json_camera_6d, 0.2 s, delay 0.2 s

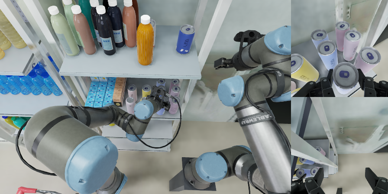R 358 -128 740, 0 5 100, 100 6 0, 88. L 98 23 978, 37 -11 92, 85 45 -28, 54. Camera 983, 1 -53 -85
{"right": {"position": [0.358, -0.128, 0.740], "rotation": [0.061, -0.997, 0.047, 0.998, 0.060, -0.004], "gripper": 0.088}, "left": {"position": [0.098, 0.023, 0.978], "rotation": [0.383, -0.885, -0.263, 0.846, 0.451, -0.284], "gripper": 0.054}}

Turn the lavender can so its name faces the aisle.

{"right": {"position": [0.358, -0.128, 0.740], "rotation": [0.061, -0.997, 0.047, 0.998, 0.060, -0.004], "gripper": 0.088}, "left": {"position": [0.098, 0.023, 0.978], "rotation": [0.636, -0.627, -0.450, 0.415, 0.770, -0.485], "gripper": 0.014}}
